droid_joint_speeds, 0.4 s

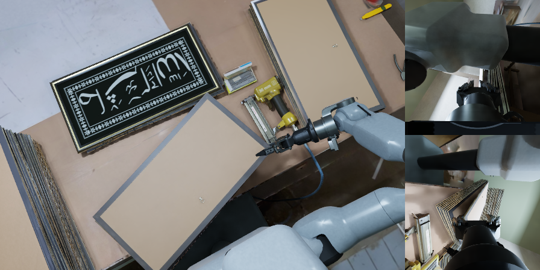R joints -62 -33 -17 111 -63 27 64, 289 -248 169, 16 90 -40, -16 42 89, 88. L joints -18 44 151 -121 82 5 -76, 54 160 133, 80 -58 13, -1 -23 -97, 23. Camera 178 29 1363, 21 -11 -97, -47 -88 0

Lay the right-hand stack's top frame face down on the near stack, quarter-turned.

[0.00, -0.12, 0.02, 0.11, -0.01, -0.18, -0.34, 0.00, 0.00, 0.00, 0.00, 0.00, 0.00, 0.00, 0.00, 0.73]
